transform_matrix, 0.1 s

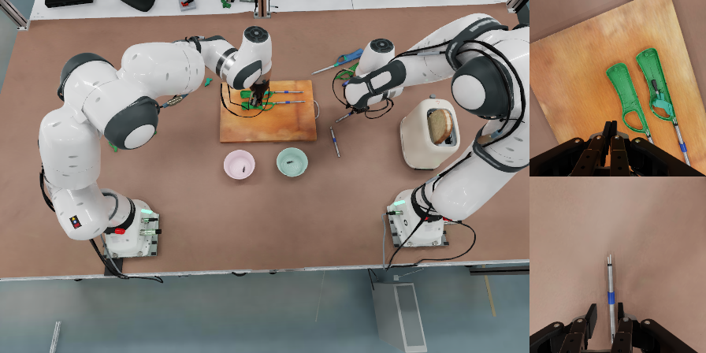R 419 -342 43, -1 -1 -100, -88 -47 1, 30. L 428 34 103, 3 1 -100, 93 -37 3, 5. Camera -230 25 1098, 33 0 -94, -4 -100 -1
right matrix: 0.467 -0.884 -0.006 0.419 -0.884 -0.467 -0.008 -0.342 0.004 0.009 -1.000 0.043; gripper: 0.030
left matrix: 0.372 0.928 0.033 0.428 0.928 -0.373 0.012 0.034 0.023 0.026 -0.999 0.103; gripper: 0.005

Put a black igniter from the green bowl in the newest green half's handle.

right matrix: 0.471 -0.882 -0.006 0.419 -0.882 -0.471 -0.005 -0.343 0.002 0.007 -1.000 0.045
left matrix: 0.025 1.000 0.000 0.457 1.000 -0.025 0.000 0.046 0.000 0.001 -1.000 0.075; gripper: 0.000
